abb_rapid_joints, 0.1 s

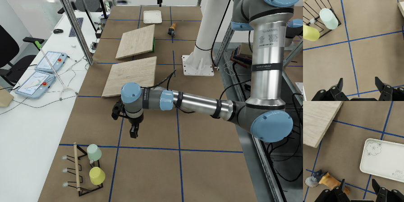R joints 80 -111 118 -84 137 1, 350 -703 217, -1 9 -100, 26 -96 -9, 78. L joints -89 -86 -105 -82 -136 7, 463 775 254, -1 0 -100, -17 -99 0, 87. Camera 374 1121 1000, 3 -57 -82, -100 -3 -1
T_ROB_R: MoveAbsJ [79.8,-111.2,117.6,-84.1,137.1,0.7], vmax, fine, tool0;
T_ROB_R: g_MoveTo 77.9;
T_ROB_L: MoveAbsJ [-89.0,-86.0,-104.6,-81.6,-135.6,6.6], vmax, fine, tool0;
T_ROB_L: g_MoveTo 87.3;

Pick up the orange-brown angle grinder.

T_ROB_R: MoveAbsJ [77.0,-113.1,118.3,-81.2,138.0,-1.7], vmax, fine, tool0;
T_ROB_R: g_MoveTo 78.0;
